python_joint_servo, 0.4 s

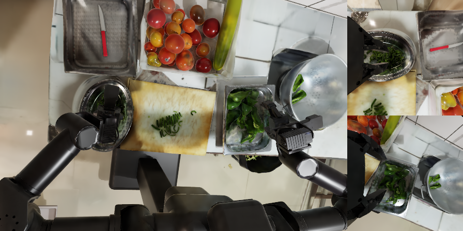R joints 69 -102 -66 -148 -164 -45 -84, 360 -290 336, 21 -13 -97, -89 -44 -13, 103. L joints 82 88 67 -126 133 47 54, 297 343 198, 15 0 -99, -3 -100 0, 39. Camera 385 339 1195, -8 -26 -96, 14 -96 25
right.servo_j([1.196, -1.774, -1.159, -2.592, -2.861, -0.783, -1.463])
right.gripper.move(0.103)
left.servo_j([1.432, 1.543, 1.174, -2.204, 2.323, 0.819, 0.946])
left.gripper.move(0.039)

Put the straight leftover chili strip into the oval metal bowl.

left.servo_j([1.447, 1.563, 1.159, -2.188, 2.303, 0.802, 0.928])
left.gripper.move(0.053)
